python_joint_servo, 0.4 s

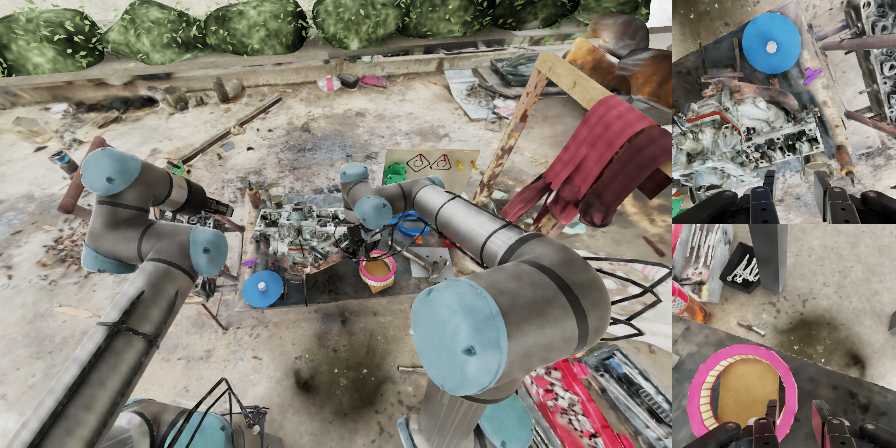R joints 102 -77 101 -99 -92 -8, 445 -85 139, -25 -9 -97, -34 94 0, 32. L joints 75 -111 113 -124 -96 8, 479 285 377, 48 -23 -85, 42 91 0, 35. Camera -43 26 924, 63 -4 -77, -8 -100 -2
right.servo_j([1.777, -1.341, 1.769, -1.737, -1.607, -0.134])
right.gripper.move(0.032)
left.servo_j([1.305, -1.929, 1.975, -2.171, -1.668, 0.147])
left.gripper.move(0.035)

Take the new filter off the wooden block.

right.servo_j([1.775, -1.326, 1.804, -1.787, -1.607, -0.135])
left.gripper.move(0.034)
